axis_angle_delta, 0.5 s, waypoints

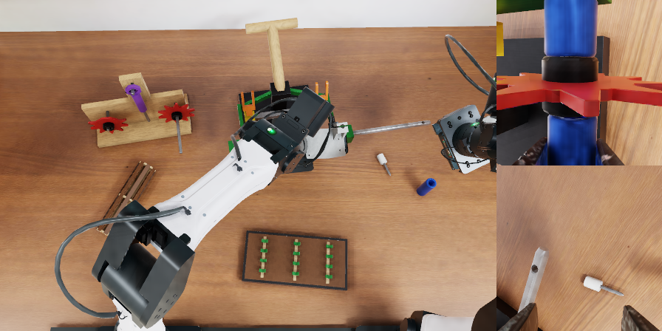R 365 -318 167, 47 1 -88, -79 -44 -43, 42. L 377 -47 128, 46 -24 -86, -89 -12 -44, 22. Camera 25 41 881, 37 2 -93, 0 -100 -2

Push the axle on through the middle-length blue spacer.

right position: 1.8 1.6 1.0; rotation: 0.48 -0.36 -0.80 19.2; gripper: 4.1
left position: 0.0 -0.1 0.0; rotation: 0.55 -0.09 -0.83 0.3; gripper: 1.2
